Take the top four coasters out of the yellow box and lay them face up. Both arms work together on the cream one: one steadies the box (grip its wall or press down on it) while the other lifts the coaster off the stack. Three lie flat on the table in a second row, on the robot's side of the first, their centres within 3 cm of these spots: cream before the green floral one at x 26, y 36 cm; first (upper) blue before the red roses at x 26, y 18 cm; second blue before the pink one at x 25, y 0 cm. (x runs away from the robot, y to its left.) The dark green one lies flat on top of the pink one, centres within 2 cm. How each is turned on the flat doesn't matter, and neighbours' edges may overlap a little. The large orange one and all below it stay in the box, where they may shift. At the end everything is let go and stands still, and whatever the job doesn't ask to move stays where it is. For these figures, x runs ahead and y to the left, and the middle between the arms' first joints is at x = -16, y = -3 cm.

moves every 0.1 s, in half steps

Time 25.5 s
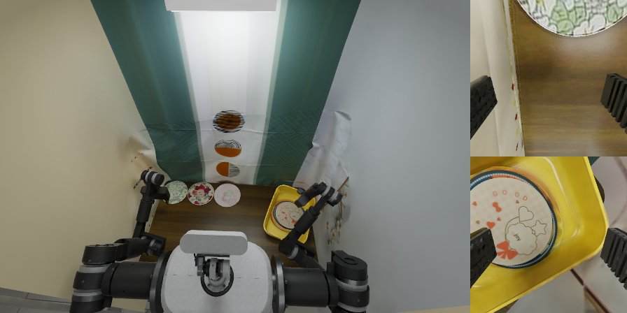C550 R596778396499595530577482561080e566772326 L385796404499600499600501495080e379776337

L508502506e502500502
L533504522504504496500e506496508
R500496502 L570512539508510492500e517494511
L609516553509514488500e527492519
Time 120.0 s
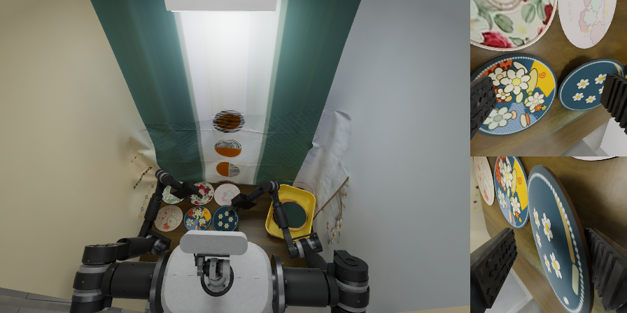C550 R493799390432572486571569514049e575776326 L441789405551586497586449496079e386775339

R508526502498500500517
R506528500498500500517
R504530500500500500506
R504524500
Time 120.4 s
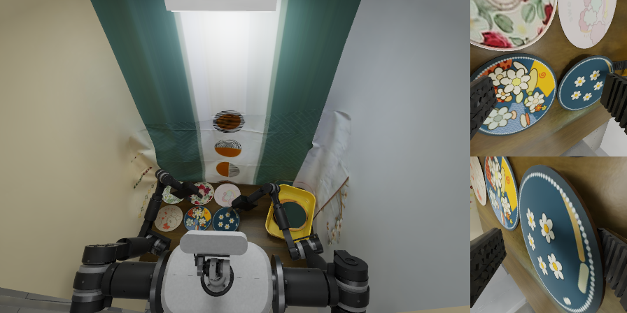C550 R495805390432572486570570514066e576777325 L441789405551586497586449496079e386775339

R500522498500500498515
R498522498500500498515
R508514500500500500505
R520504503
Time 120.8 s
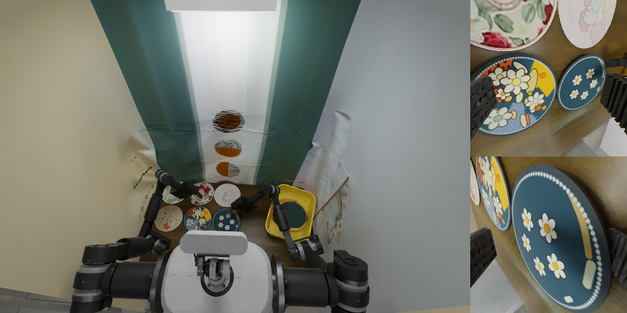C550 R495809390432572485571569514080e577778324 L441789405551586497586449496079e386775339

R522500505
R520500505
R518500505
R518500505
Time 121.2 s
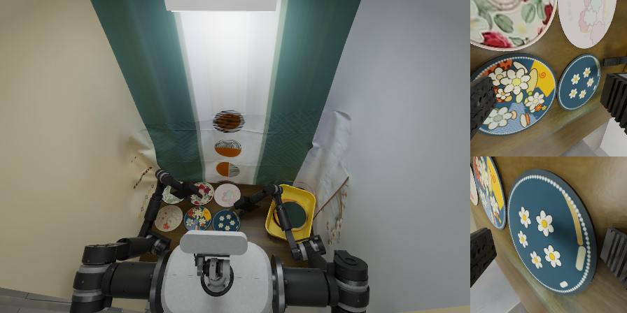C550 R499809390432572485571569514080e579778324 L441789405551586497586449496079e386775339

R516498505
R512488503500500500480
R508476502500500500480
R506472504500500500491
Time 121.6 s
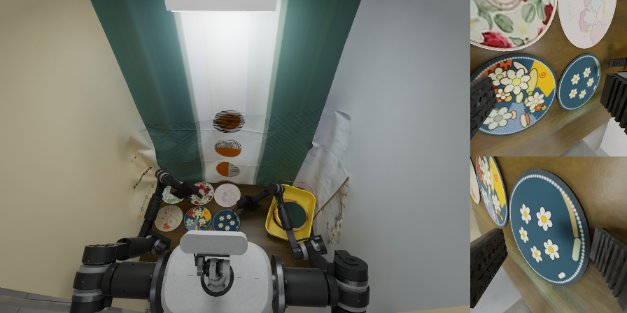C550 R502806391433572485571569514063e581777324 L441789405551586497586449496079e386775339

R506472504
R504476504
R502486502
R502496500
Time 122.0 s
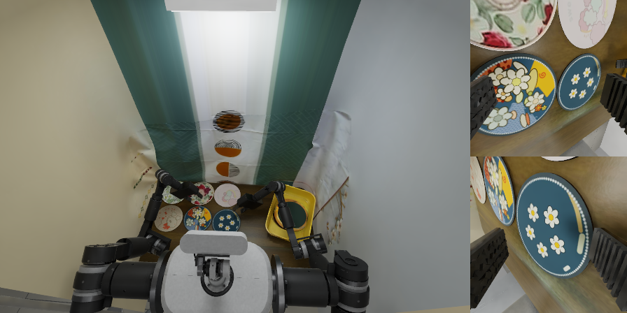C550 R502802391432572485571569514062e581777326 L441789405551586497586449496079e386775339

hold
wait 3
R502500504e498500500
R510498508506500496500e496500500
R521496515512498491500e494498502
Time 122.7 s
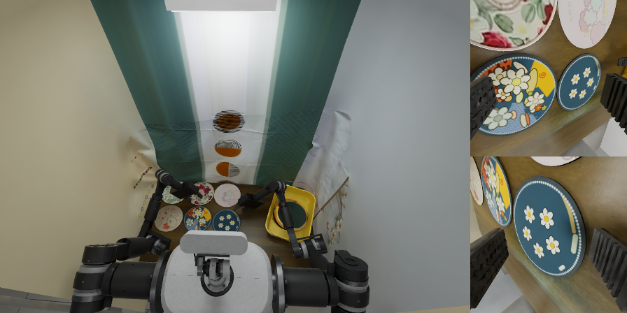C550 R505802392434574487573567516062e581777326 L441789405551586497586449496079e386775339

R531494523513498487500e490496504
R544492530515500483500e486494507
R554488533519500479500e484494505
R566484539519500475500e482492507
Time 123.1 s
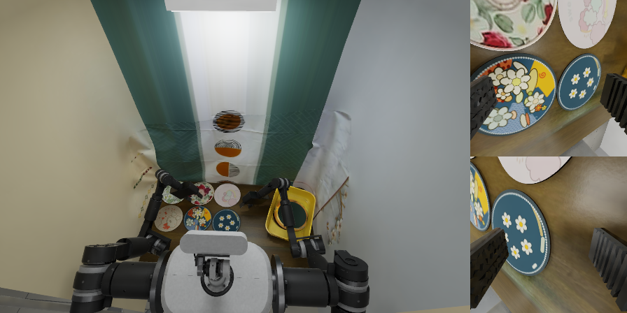C550 R516802398446584496581553524062e578776327 L441789405551586497586449496079e386775339

R578480540519502475500e480492509
R588476538517506473500e478492507
R600474531513508471500e478490507
R607470525511510471500e478490507
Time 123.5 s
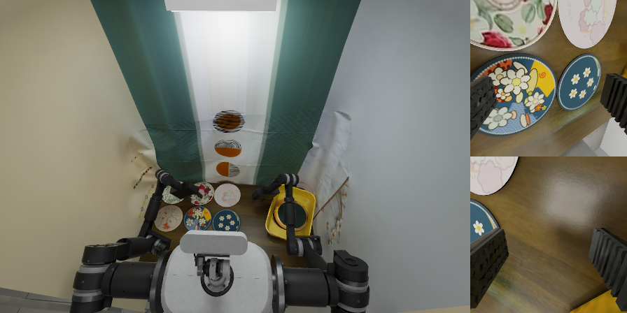C550 R537798406467594507592531525062e574774328 L441789405551586497586449496079e386775339

R613468516507514472500e478490507
R612468504501518474500e478490507
R610470493499520478500e478490507
R603472481495520480500e480490505
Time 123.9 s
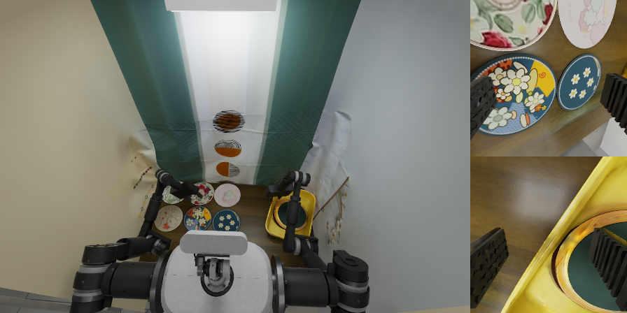C550 R561792405487599510598512513062e570772330 L441789405551586497586449496079e386775339

R595474469491520482500e482490507
R584478464491520486500e484492505
R572482462492520490500e486492503
R558486461490516492500e488494503
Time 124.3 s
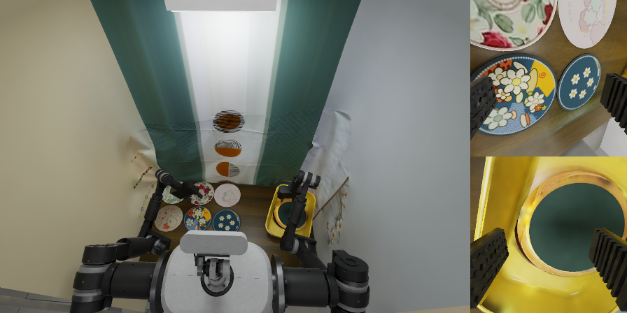C550 R579787397498600504600502499062e567770331 L441789405551586497586449496079e386775339

R544488466492514494500e490494504
R531492474494512498500e492496502
R515496485496506500500e496498502
R506498496e498498500
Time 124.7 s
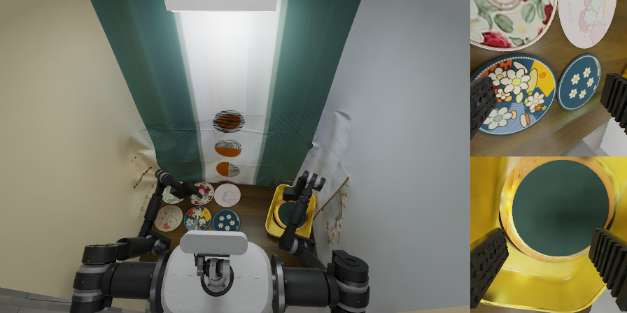C550 R584786393500600499600500492062e566769331 L441789405551586497586449496079e386775339

hold
hold
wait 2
L512502503e504498504
L549506510500502496500e514494509
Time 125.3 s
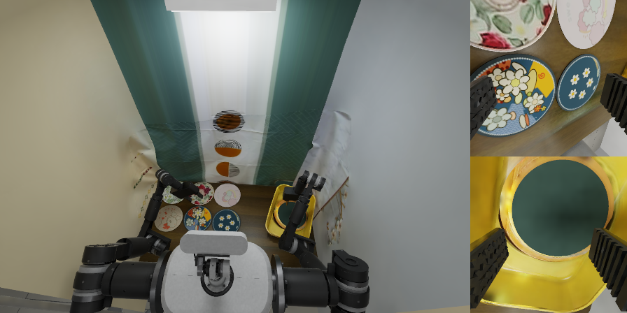C550 R584786393500600499600500492062e566769331 L443789406551586497586449495079e387774340

L595512515502504492500e529490517
L637516517502506490500e543486522
L673518514502508490500e555480527
L699520506503510488500e566474531
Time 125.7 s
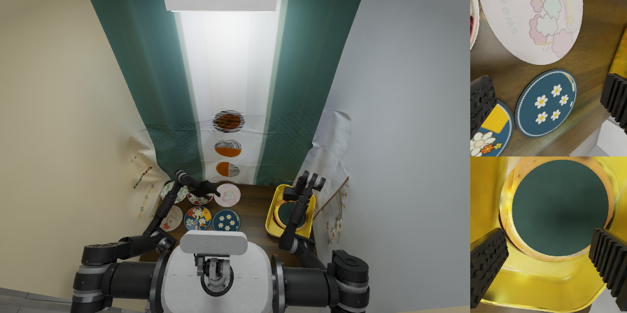C550 R584786393500600499600500492062e566769331 L473793410558581497581442491079e395771344

L714522494505512488500e573470528
L715524479508510490500e577466528
L713522470512510491500e579462526
L700524460514510491500e579458522
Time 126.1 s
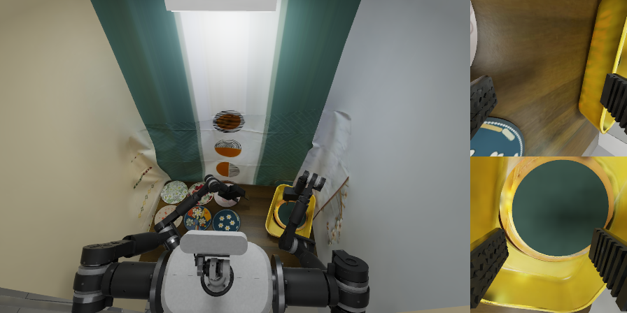C550 R584786393500600499600500492062e566769331 L517798406565576499575436482079e410765349

L680522457514510491500e575458518
L654520458514508493500e571458515
L628516464516508495500e563460511
L601510469516508495500e552466507
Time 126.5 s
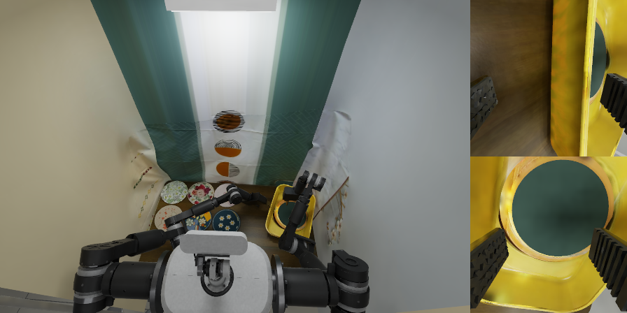C550 R584786393500600499600500492062e566769331 L547802399569573503570435471079e423757352

L571506476512504497500e538474504
L541504486506502500500e524484503
L516502493e510492502
L504498498
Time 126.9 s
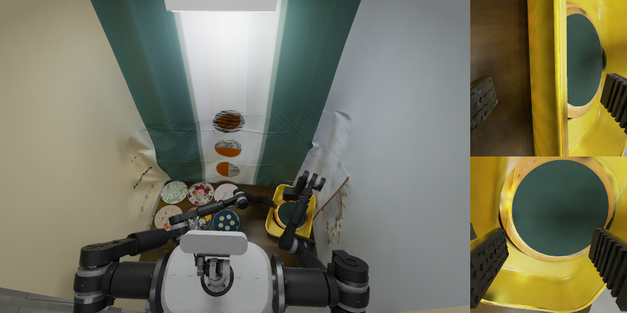C550 R584786393500600499600500492062e566769331 L555803397569572505569436468079e428754353

hold
hold
hold
L500502502500500498460
L502502502500502498460
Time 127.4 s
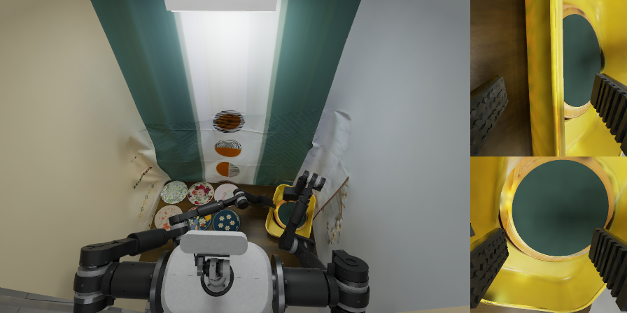C550 R584786393500600499600500492062e566769331 L555803396570572505569435467054e428754352

L500502500500502500460
L500500500500500500460e506508490
L500498500500500500466e506508490
L502500498500500498485
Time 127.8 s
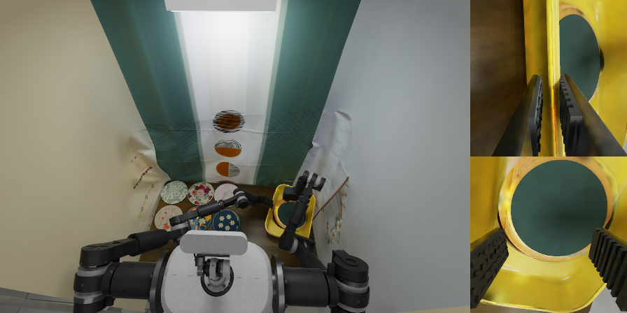C550 R584786393500600499600500492062e566769331 L555802397570571505569435467012e429754352

L500500500500500498489
L500500500500500500489
L500500500500500500489
L500502500
